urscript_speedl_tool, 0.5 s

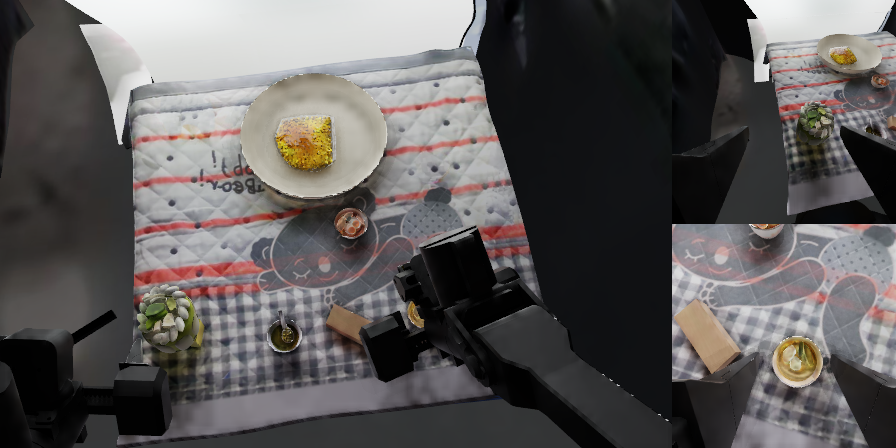R 111 743 226, -18 90 40, 92 1 40, 66. L -235 614 153, 2 62 78, 100 0 -3, 86. Camera 766, 0 91 42, 100 0 0

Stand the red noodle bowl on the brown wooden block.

speedl(in_tool([0.102, -0.018, -0.045, 0.01, -0.07, -0.03]), a=5) # right
rq_move(58) # right
speedl(in_tool([0.000, 0.000, 0.000, 0.00, 0.00, 0.00]), a=5) # left
rq_move(0) # left
